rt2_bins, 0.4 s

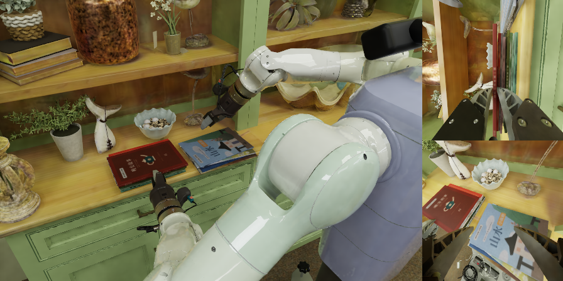R 588 30 130, 49 36 -80, 42 -90 -15, 78. L 523 268 46, 99 -13 1, 1 0 -100, 7. Camera -216 481 677, 72 -41 -56, -49 -87 0

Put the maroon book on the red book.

0 128 128 128 128 128 128 0 111 129 126 128 127 127 182
